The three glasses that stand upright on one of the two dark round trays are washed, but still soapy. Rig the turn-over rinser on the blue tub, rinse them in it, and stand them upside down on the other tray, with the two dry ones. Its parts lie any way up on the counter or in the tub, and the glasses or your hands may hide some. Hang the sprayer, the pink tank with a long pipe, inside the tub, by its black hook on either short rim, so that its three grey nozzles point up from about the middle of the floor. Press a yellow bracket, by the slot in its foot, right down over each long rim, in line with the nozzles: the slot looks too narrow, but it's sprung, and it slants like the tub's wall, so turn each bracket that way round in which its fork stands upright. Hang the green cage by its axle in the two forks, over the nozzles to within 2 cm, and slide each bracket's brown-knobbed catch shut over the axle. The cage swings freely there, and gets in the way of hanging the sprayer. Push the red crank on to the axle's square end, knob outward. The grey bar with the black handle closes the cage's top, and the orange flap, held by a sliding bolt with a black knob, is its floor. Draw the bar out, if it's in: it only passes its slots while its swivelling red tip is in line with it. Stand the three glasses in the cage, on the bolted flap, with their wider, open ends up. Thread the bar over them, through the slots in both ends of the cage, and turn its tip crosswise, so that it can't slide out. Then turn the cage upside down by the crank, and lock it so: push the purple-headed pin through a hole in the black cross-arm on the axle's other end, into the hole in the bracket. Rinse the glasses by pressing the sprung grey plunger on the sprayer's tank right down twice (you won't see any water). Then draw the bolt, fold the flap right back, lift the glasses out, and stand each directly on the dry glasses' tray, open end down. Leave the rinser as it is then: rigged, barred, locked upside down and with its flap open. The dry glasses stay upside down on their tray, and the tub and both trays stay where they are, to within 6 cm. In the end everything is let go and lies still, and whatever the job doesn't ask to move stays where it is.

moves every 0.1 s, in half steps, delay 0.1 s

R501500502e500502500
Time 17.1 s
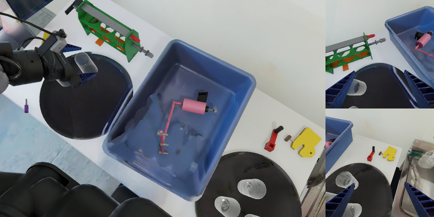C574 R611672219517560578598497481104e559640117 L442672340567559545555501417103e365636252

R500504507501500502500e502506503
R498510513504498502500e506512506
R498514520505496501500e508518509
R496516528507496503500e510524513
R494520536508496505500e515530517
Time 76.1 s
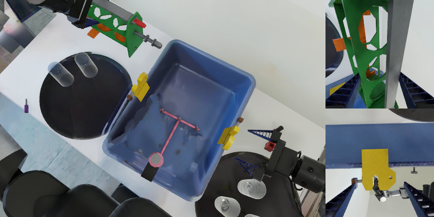C574 R566693273420537547449501414101e586654191 L454660378537583541546445570073e395610294

L501494502
hold
hold
hold
L508502498498500501490e506502506
L528504492495500499490e512504509
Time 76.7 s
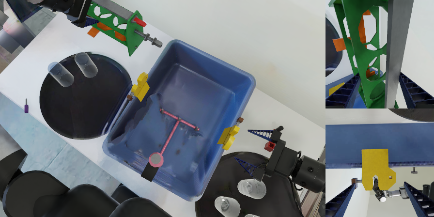C574 R566693273420537547449501414101e586654191 L454660378537583541545445570073e396610294

L559508481491502496490e521504515
L582510469489502497490e529504520
L601510457489502497490e537504522
L619508446489504497490e545500524
L626506437488504500490e558496526
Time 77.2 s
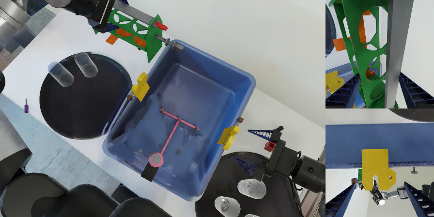C574 R566693273420537547449501414101e586654191 L473661371540585534543449575073e403611298

L631500427489504502490e566492523
L629494419492502502490e571486520
L625490412494502506490e574480514
L615486409498502508490e577474507
L603484411502500508490e573470500
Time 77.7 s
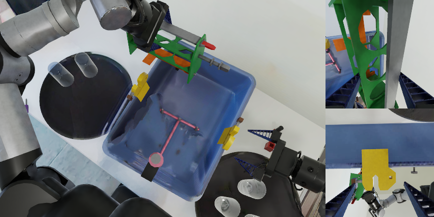C574 R566693273420537547449501414101e586654191 L510658349538588527544457579073e422607303

L588484414506500506490e567470494
L575486419509500506490e564470489
L561488428510498508490e560468487
L550488439510498505490e552472485
L536490452509498504490e540476485
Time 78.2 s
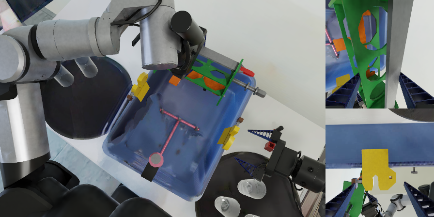C574 R566693273420537547449501414101e586654191 L529654329534588534544453577073e437599301

L522496468508498505490e529482487
L510500482507500503490e518490491
L501502495e505496497
hold
L499502503
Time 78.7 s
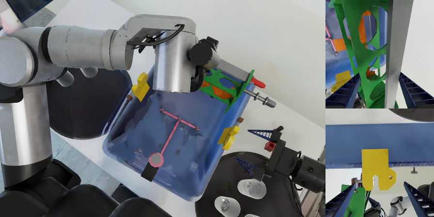C574 R566693273420537547449501414101e586654191 L533653324533587538544451575073e442596299

hold
L499504503
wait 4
L496512493499500503490e502506503
L486540473497500507490e500522512
L474570446495504510490e497544523
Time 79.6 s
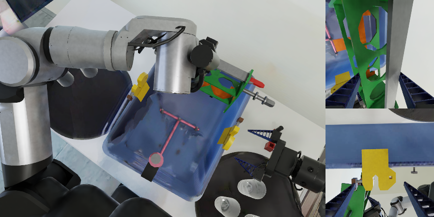C574 R566693273420537547449501414101e586654191 L532655323531587538544451575073e442598300

L466584429496506509490e492562529
L461580425499504505490e487572529
L461564428500504500490e482572525
L464544437500502493490e479568520
L472526454501500490490e478554514
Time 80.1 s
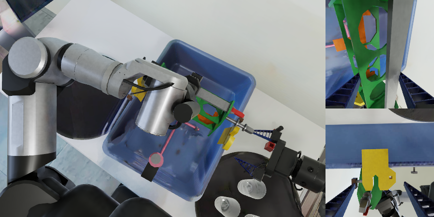C574 R566693273420537547449501414101e586654191 L523673307529588537546454576073e440613306

L482512474500500493490e485534507
L492504491e492514502
hold
hold
hold
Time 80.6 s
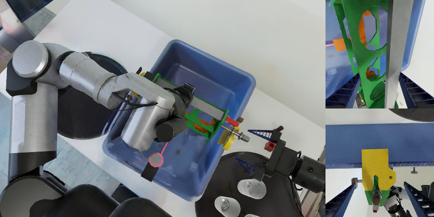C574 R566693273420537547449501414101e586654191 L520676303532587537544451576073e437620308

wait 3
L498502501
L498508501
L500510500
L500512500
L500514500502500499490
L499514498
L498514497
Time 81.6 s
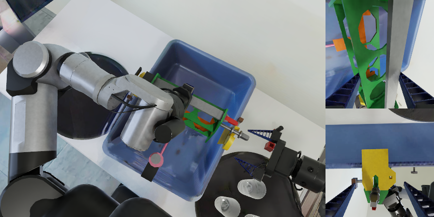C574 R566693273420537547449501414101e586654191 L520678303533586538543450575073e437621308

L499514498
L497514499
L499514498
L500514500
L499514498
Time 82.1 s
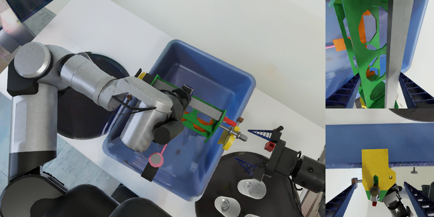C574 R566693273420537547449501414101e586654191 L520680303533586538543450575073e436622308

L501514497e502496499
L501514497
L500510500
L500512500
L500514500
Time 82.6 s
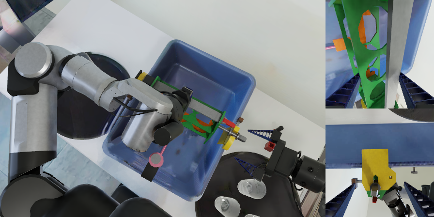C574 R566693273420537547449501414101e586654191 L520683303533586538543450575073e436622308

L498514501
L499510498
L499510498
L500512500
L499514498
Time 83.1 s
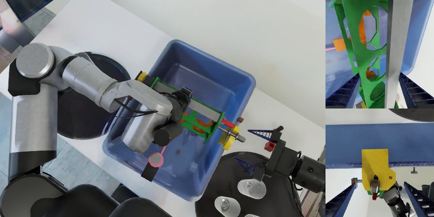C574 R566693273420537547449501414101e586654191 L519685303533586538543450575073e436624308

L499514498
L499514498
L501514497
L501514497
L499514498
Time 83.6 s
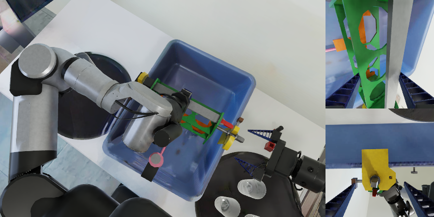C574 R566693273420537547449501414101e586654191 L519688303533586538543450575073e436625308

L499514498
L499512498
L500500500500500500490
hold
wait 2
L500502500500500500527
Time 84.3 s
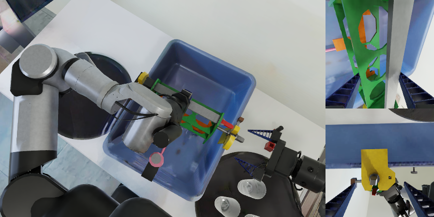C574 R566693273420537547449501414101e586654191 L520688303534586539543449575073e436625308

L500502500500500500527
L499502498500500500522
L499504498498500501505
hold
hold
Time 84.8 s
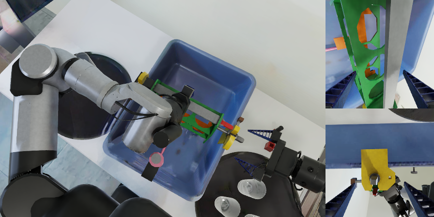C574 R566693273420537547449501414101e586654191 L520688303534586539543449575099e436625308

hold
L492482491
L485464483
L488454484
L487460487
L484460493500498500495
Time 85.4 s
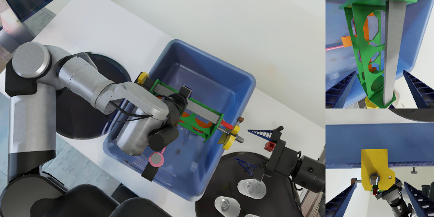C574 R566693273420537547449501414101e586654191 L517682300533586538543450575099e434621308

L481458500499494498495
L466440506496490498470
L452424510493486500472
L452414513495484499460
L453416515495484499471
